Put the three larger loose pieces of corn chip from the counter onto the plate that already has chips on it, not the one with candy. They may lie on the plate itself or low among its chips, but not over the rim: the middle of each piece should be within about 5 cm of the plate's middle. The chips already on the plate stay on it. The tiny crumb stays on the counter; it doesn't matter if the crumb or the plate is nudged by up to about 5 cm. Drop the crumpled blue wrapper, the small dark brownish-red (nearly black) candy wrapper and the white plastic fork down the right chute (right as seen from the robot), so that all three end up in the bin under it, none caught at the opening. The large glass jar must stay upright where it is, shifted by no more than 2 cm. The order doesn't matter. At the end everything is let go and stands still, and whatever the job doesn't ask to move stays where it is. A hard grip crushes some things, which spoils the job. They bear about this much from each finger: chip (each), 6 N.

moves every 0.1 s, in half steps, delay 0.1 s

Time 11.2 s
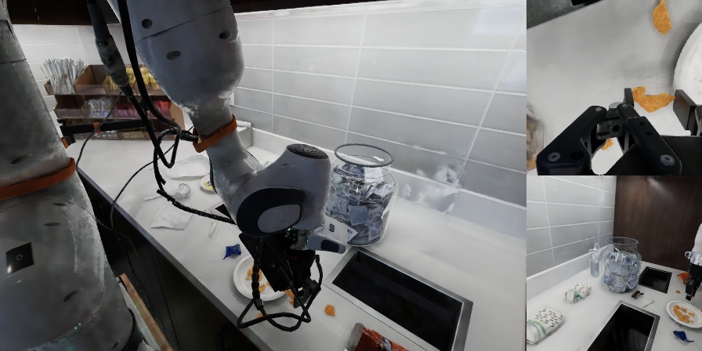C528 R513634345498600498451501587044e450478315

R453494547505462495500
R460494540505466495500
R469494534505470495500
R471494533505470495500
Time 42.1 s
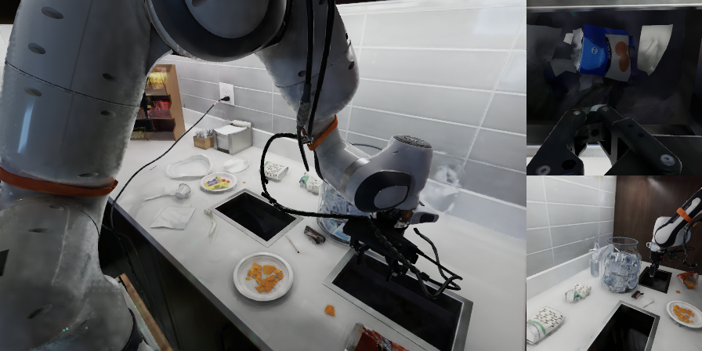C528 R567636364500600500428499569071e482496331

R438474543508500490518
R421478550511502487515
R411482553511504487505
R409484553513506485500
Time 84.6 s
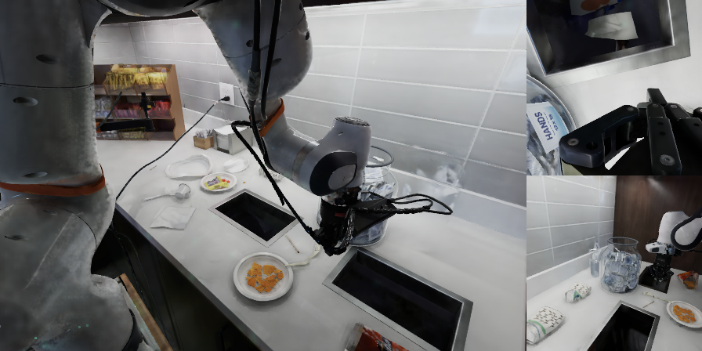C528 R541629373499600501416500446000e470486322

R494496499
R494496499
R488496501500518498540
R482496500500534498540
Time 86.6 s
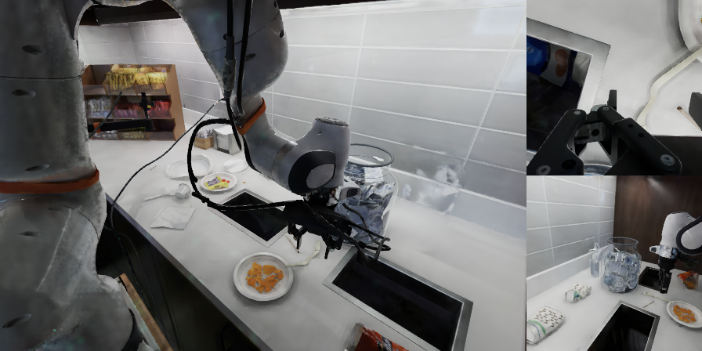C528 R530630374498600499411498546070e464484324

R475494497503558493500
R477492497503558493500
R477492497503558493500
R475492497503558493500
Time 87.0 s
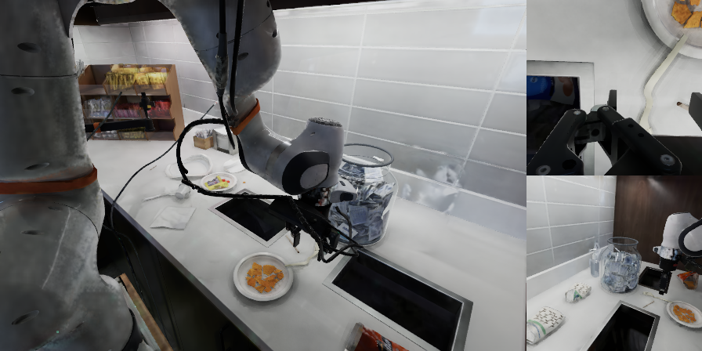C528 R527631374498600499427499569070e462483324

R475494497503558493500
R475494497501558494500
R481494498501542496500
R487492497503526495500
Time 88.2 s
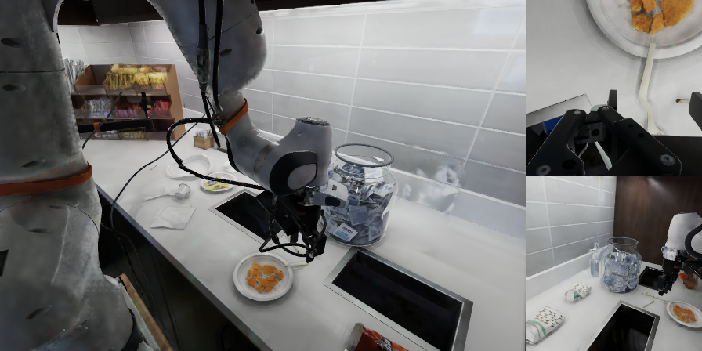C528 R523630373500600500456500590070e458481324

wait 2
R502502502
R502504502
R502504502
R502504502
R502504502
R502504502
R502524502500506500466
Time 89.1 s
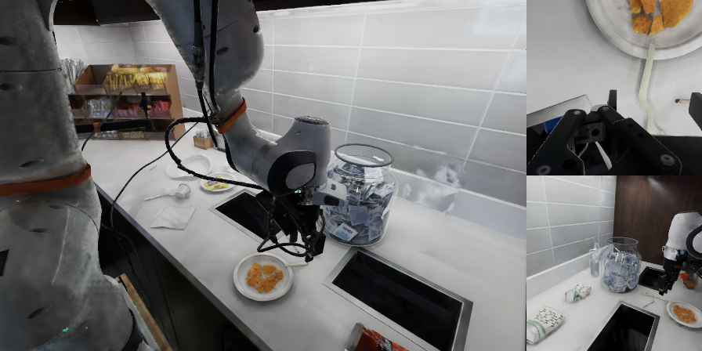C528 R523629373501600500456500590070e458481324

R503546503500512500466
R502558502500512500470
R502562502498506500479
R502552500498502500488
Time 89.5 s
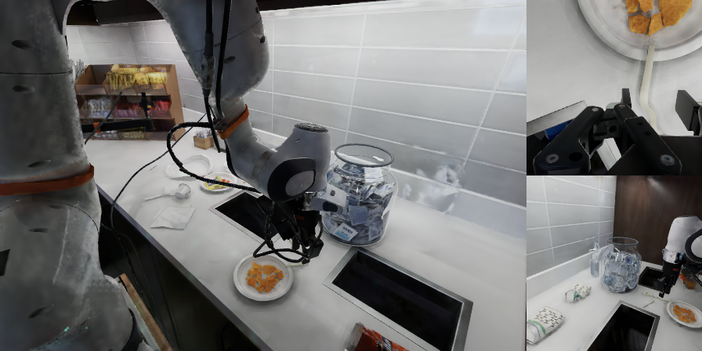C528 R523634374501600501460499592043e461483325

R504540501
R507526503
R509518502
R506512501
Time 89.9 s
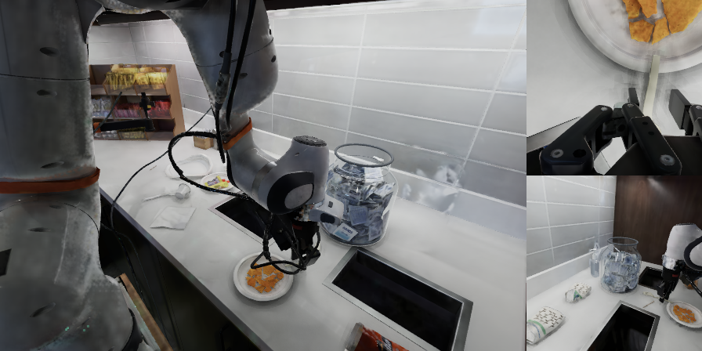C528 R522640373500600501461499592036e465485328

R506510501
R506508501498498498464
R504506501498498498464
R506504501498498498467
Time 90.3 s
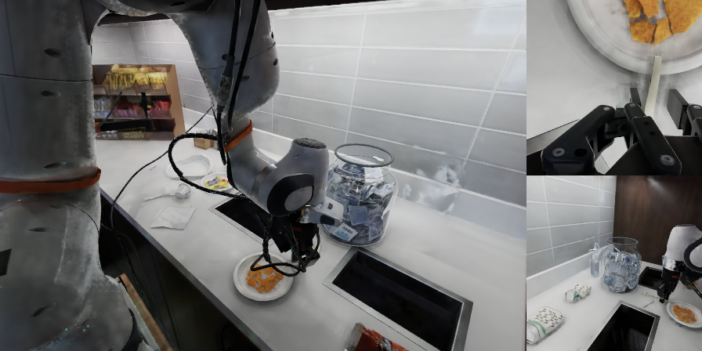C528 R522641373500600501461499592028e466486328

R506504501498498498477
R506504501498498498486
R504504501498498498491
R504504501498500498491
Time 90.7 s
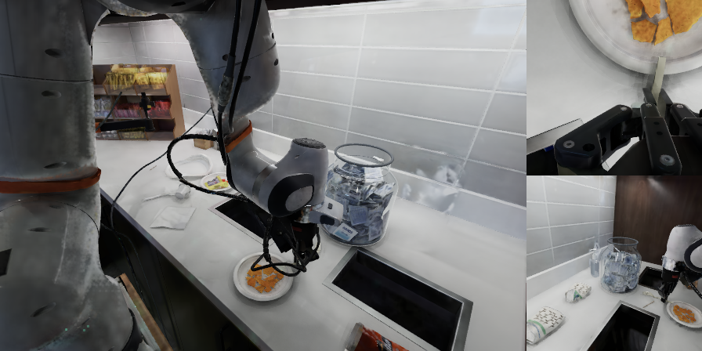C528 R522641373500600501461500592009e466486328

R502504502498500500491
hold
hold
hold
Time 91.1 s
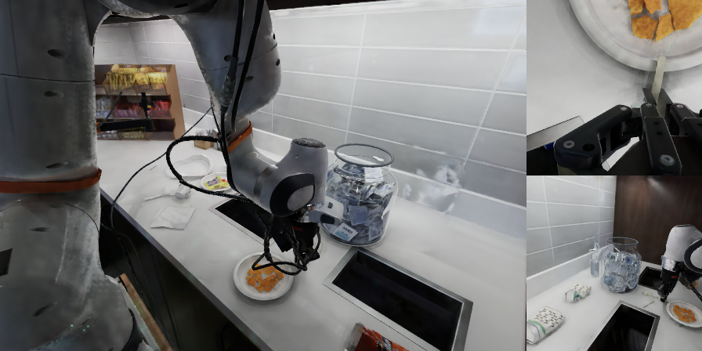C528 R523641373501600500461500592009e466486328

hold
R498494498
R498486498
R500464498
R501444496
R505426495
R508414492
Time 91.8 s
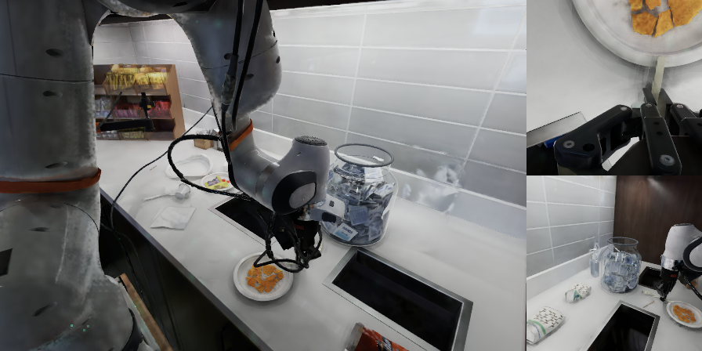C528 R524639373501600499461501592009e465485328

R502428491
R496448491
R492468492
R488480490
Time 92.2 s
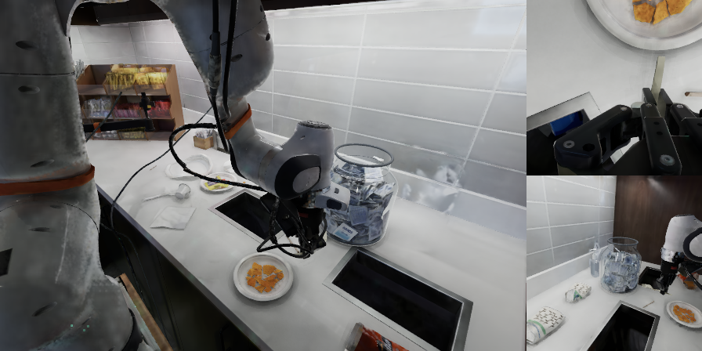C528 R526632374502600499461502592009e461483325

R488484490
R488484490
R490482492
R490484494
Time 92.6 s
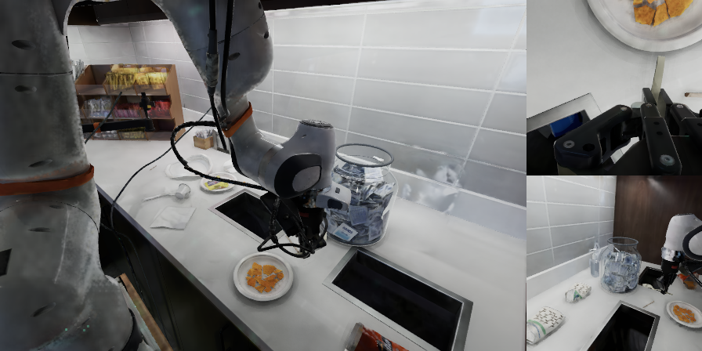C528 R525631373501600499461501592009e460482325

R491490496
R493494497
hold
hold
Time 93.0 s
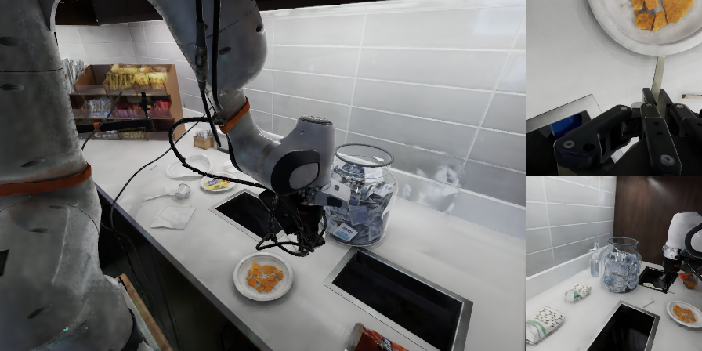C528 R524629372500600500460501592009e458481324

R502504502
R502504502
R503504503
R503504503
R503504503
R503504503
R503504503
R503504503
R521504495500514500491
R538504487502526500491
R557502479502540500491
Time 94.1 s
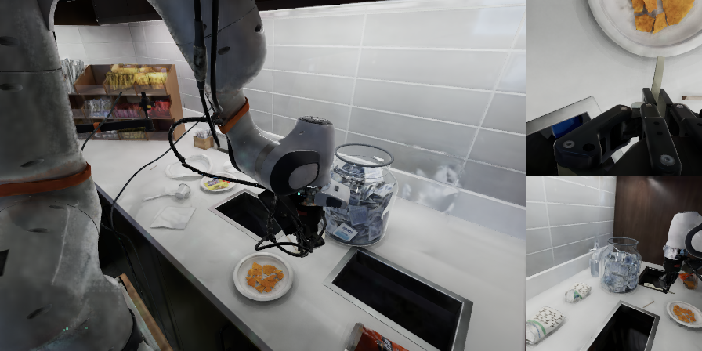C528 R524629372500600500462500593009e458481323

R570502474500546500491
R576504473500550500491
R574506475498552500491
R574506475498554500491
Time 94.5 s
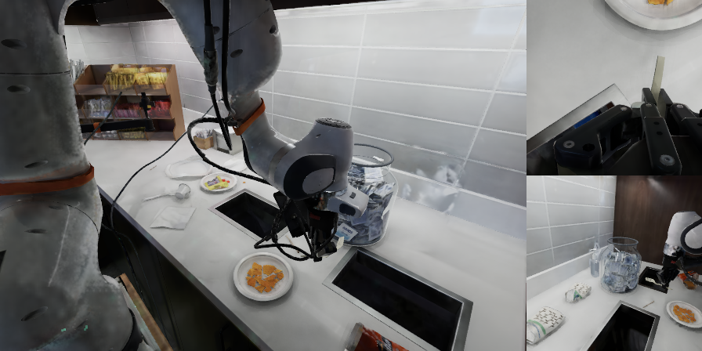C528 R533629367501600501482500598009e461482323

R572506476498554500491
R572506476498554502491
R572506476498554502491
R574508475498554502491
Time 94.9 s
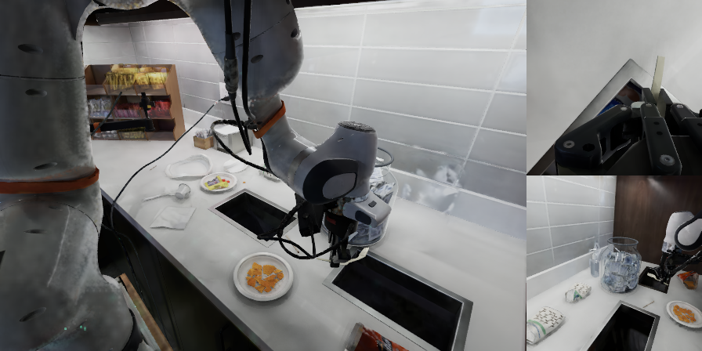C528 R543629363501600500508499600009e466485324

R574510473498554502491
R574516473498556502491
R572518474498554502491
R554516484498540500491
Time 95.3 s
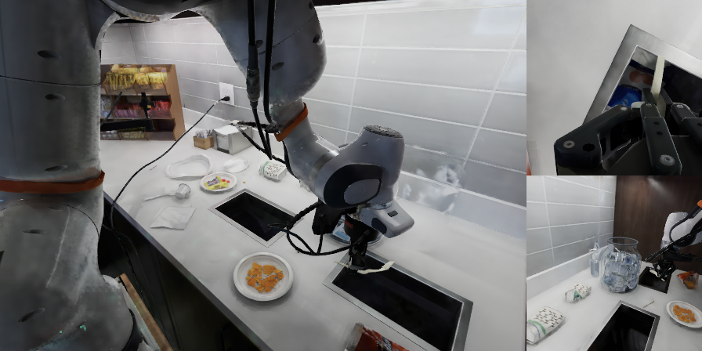C528 R553630359501600501533499594009e471487324

R548516485498536500491
R543516488498534500491
R540514487498532502491
R534512488498526502491
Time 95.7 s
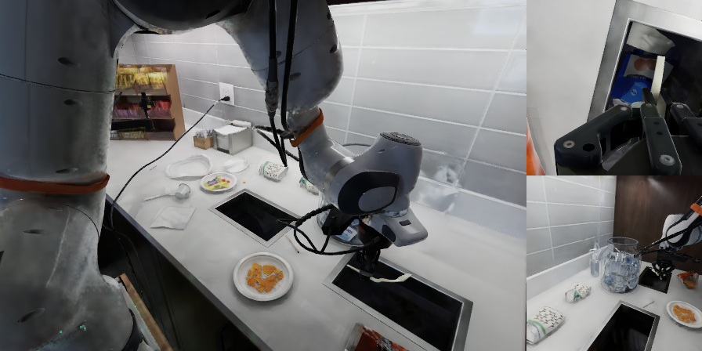C528 R560632356501600500549499587009e476490326

R531510491498524502491
R527508492498522500491
R525508492498520500491
R525508490498518500491
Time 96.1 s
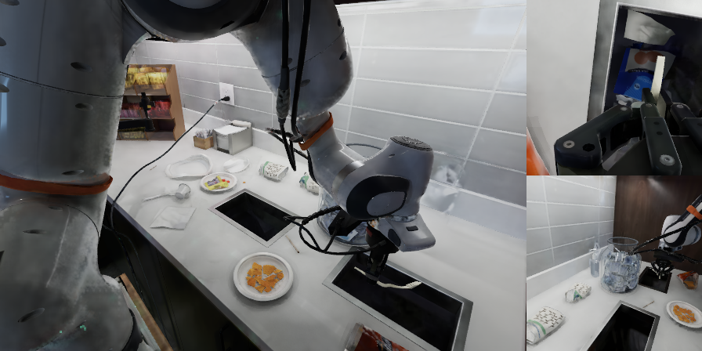C528 R563634355501600501557499582009e478492326

R525508490498518500491
R523506491498518502491
R517504494498514502540
R514502497498510502540
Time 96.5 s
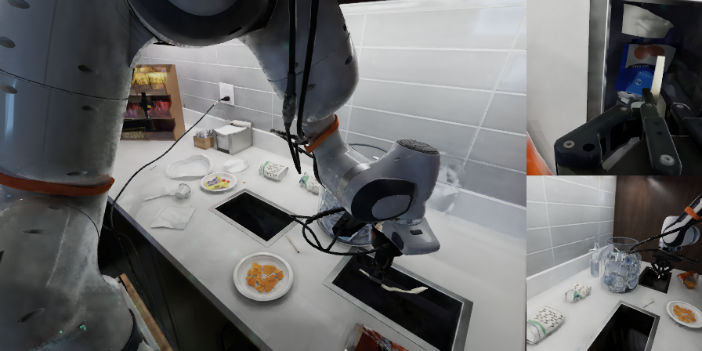C528 R566635354501600501563499578010e480493327

R510502498498508500540
R506502499498506500540
R505502497498506500540
R505500497498504500532
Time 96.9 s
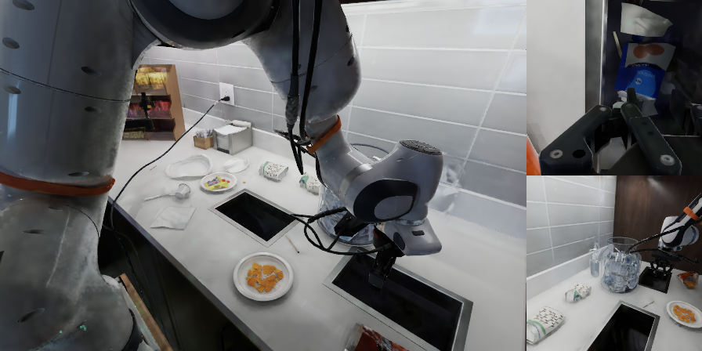C528 R567635354501600501564499577042e480494327

R505500497498504500523
R504500499498502500515
R502500500498502500506
hold
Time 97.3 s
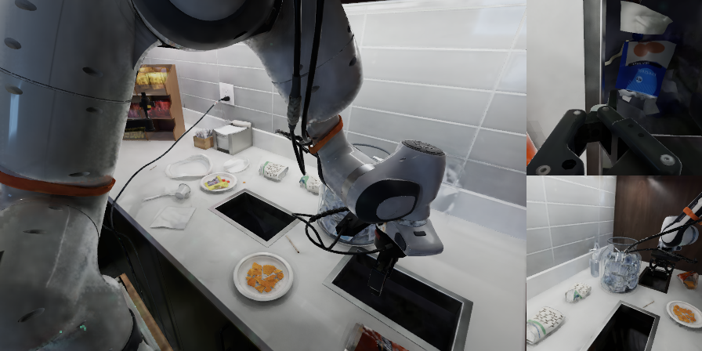C528 R567635353501600500566499576070e481494327

hold
hold
hold
hold
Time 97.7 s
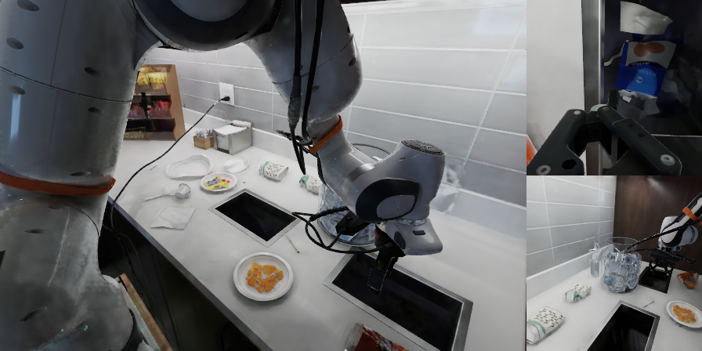C528 R567635354501600500566500575070e481494327

hold
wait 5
R498482498500498500518
R498464498500498500518
R495442495500498500515
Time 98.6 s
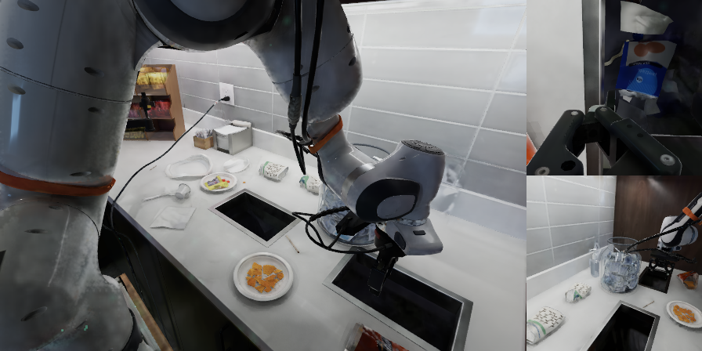C528 R567635353500600500566500575077e480494327

R490422492500498500506
R480414484
R472412477
R466422475
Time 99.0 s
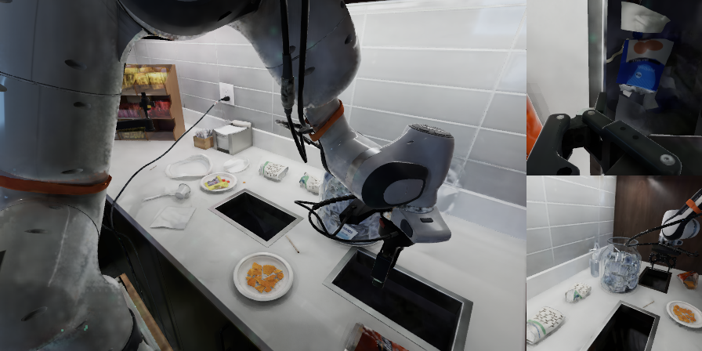C528 R568626353500600500566500575088e477491325

R459434472
R463458480
R468476485
R475488491
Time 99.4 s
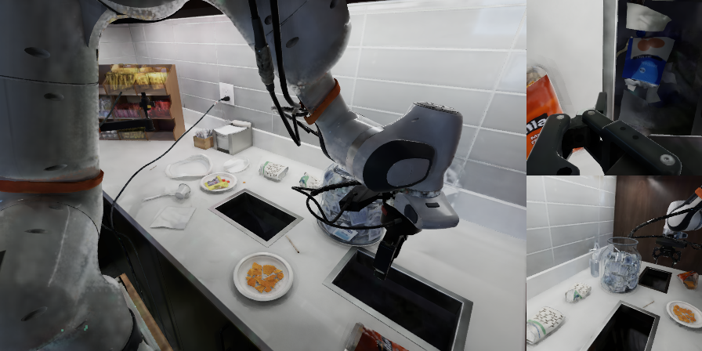C528 R565617350500600500566500575088e471486322

R480496494
R485496495
R487496495
R489494496
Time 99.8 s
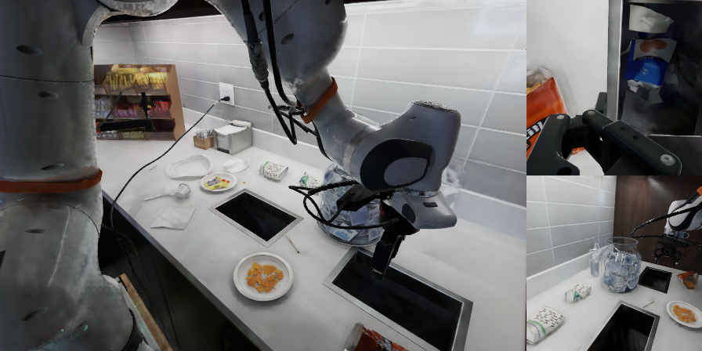C528 R564617349500600500566500575088e469486322

R491494498
R496494499
hold
hold
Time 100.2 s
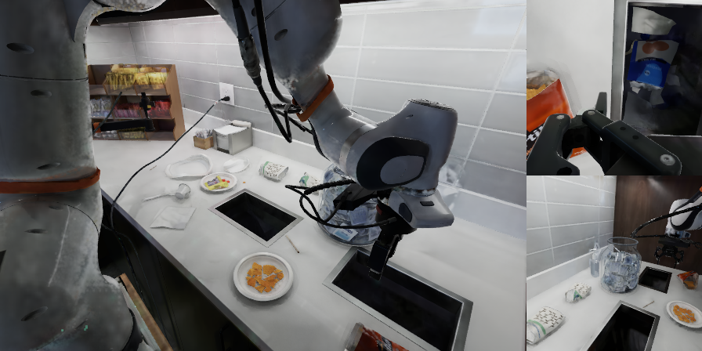C528 R562616349500600500565500576088e468485321

R506504501
R506504501
R506504501
R506504501
R504504501
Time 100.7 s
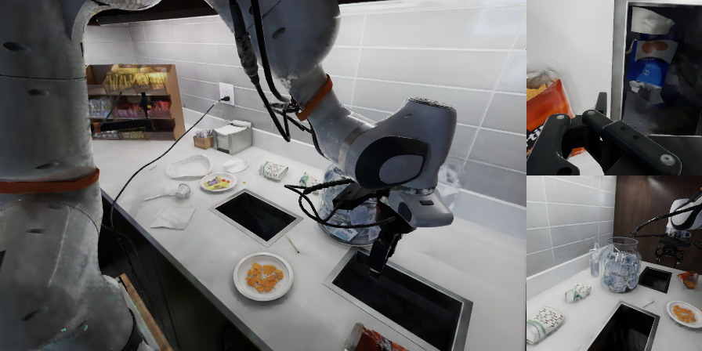C528 R562616349500600500565500576088e467484321

R504504501
R504504499
R502504500
R502504502
R502504502
hold
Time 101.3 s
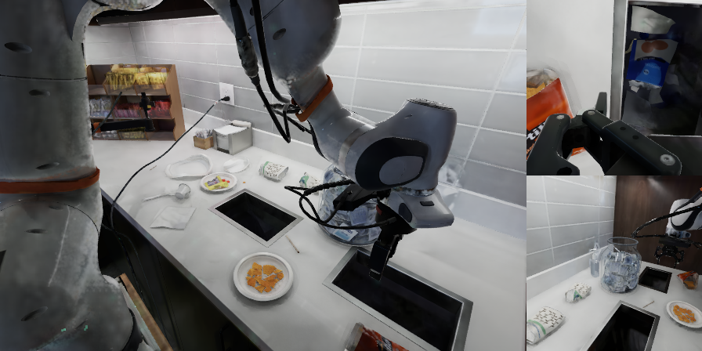C528 R562616349501600500565500576088e468485321

hold
hold
hold
hold
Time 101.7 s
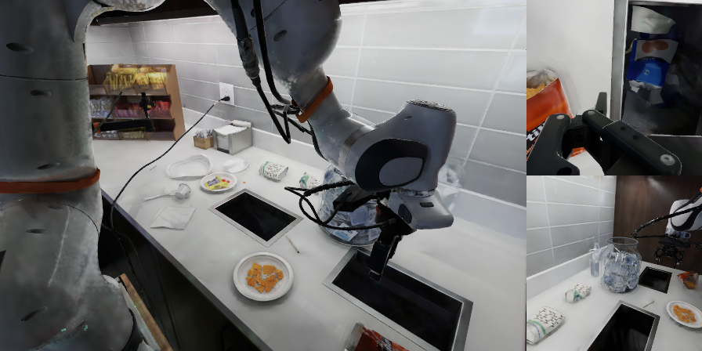C528 R562616349500600500565500576088e468485321

hold
hold
hold
hold
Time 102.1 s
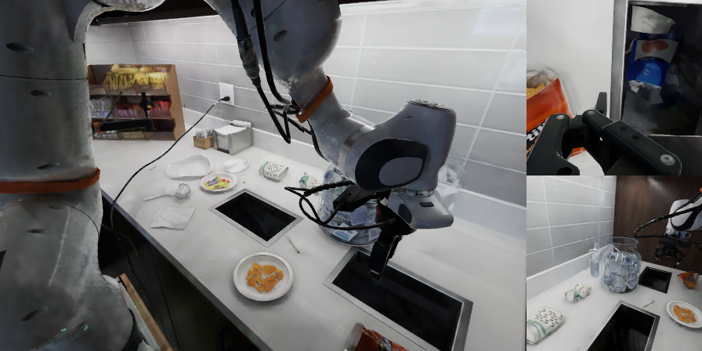C528 R562616349500600500565500576088e468485321

done
